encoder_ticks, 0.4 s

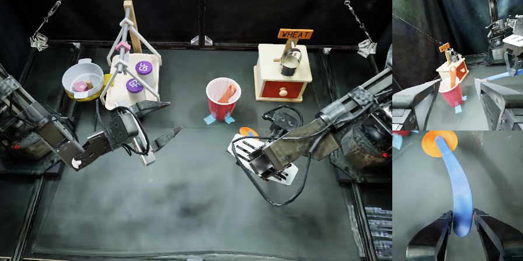R joints 28 8 14 -21 79 155, -98 -132 128, 39 0 -92, -46 -87 -19, 26. L joints -34 0 45 -73 -73 62, -33 61 228, 52 -85 -3, -81 -48 -33, 54. Camera -427 -3 812, 52 1 -85, 3 -100 0
2368,2134,2213,1814,2946,3808,26,1659,2050,2558,1212,1215,2755,54

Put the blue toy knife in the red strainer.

2267,2027,2174,1886,2878,3809,0,1659,2050,2558,1212,1215,2755,54
